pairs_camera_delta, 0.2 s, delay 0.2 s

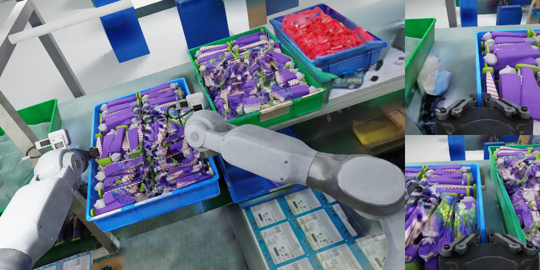R -11 -39 1028, -5 -11 99, 95 -31 2, 9. L -353 52 1042, -6 -10 99, 95 -30 2, 9. Camera 1096, -22 -72 -66

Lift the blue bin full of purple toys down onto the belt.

R: position x=-5 y=-13 z=-17 rotation rx=+0.9 ry=-0.3 rz=+0.4 grip=-9 | L: position x=-4 y=-13 z=-16 rotation rx=+0.8 ry=-0.2 rz=-0.1 grip=-9
